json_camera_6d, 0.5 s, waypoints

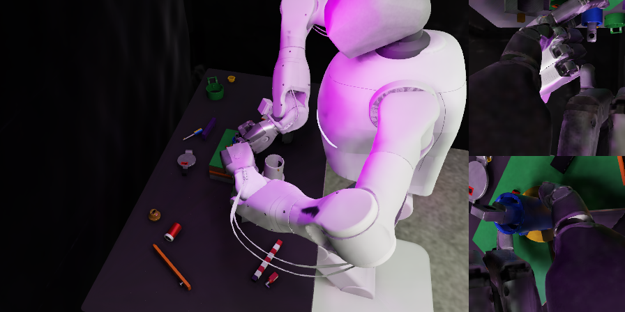R 11 -48 1264, -70 -2 71, 57 -62 54, 46, tips -53 -66 202, -50 -121 201, -28 -77 98, -6 -78 91, 12 -85 82. L 28 0 1123, 2 3 100, -59 -81 4, 43, tips -51 71 198, -49 123 198, -26 79 99, -6 81 93, 13 87 83. Camera 994, 0 -69 -72
{"right": {"position": [0.011, -0.048, 1.264], "rotation": [-0.435, -0.782, -0.446, 0.565, -0.623, 0.541], "gripper": 0.046, "thumb": [-0.053, -0.066, 0.202], "index": [-0.050, -0.121, 0.201], "middle": [-0.028, -0.077, 0.098], "ring": [-0.006, -0.078, 0.091], "little": [0.012, -0.085, 0.082]}, "left": {"position": [0.028, 0.000, 1.123], "rotation": [-0.808, 0.589, -0.003, -0.589, -0.807, 0.039], "gripper": 0.043, "thumb": [-0.051, 0.071, 0.198], "index": [-0.049, 0.123, 0.198], "middle": [-0.026, 0.079, 0.099], "ring": [-0.006, 0.081, 0.093], "little": [0.013, 0.087, 0.083]}}

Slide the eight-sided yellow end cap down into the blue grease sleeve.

{"right": {"position": [0.010, -0.094, 1.215], "rotation": [-0.434, -0.783, -0.445, 0.567, -0.621, 0.541], "gripper": 0.049, "thumb": [-0.053, -0.066, 0.202], "index": [-0.050, -0.121, 0.201], "middle": [-0.028, -0.077, 0.098], "ring": [-0.006, -0.078, 0.091], "little": [0.012, -0.085, 0.082]}, "left": {"position": [0.028, 0.000, 1.123], "rotation": [-0.808, 0.589, -0.005, -0.589, -0.807, 0.040], "gripper": 0.045, "thumb": [-0.051, 0.071, 0.198], "index": [-0.049, 0.122, 0.198], "middle": [-0.026, 0.079, 0.099], "ring": [-0.006, 0.081, 0.093], "little": [0.013, 0.087, 0.083]}}
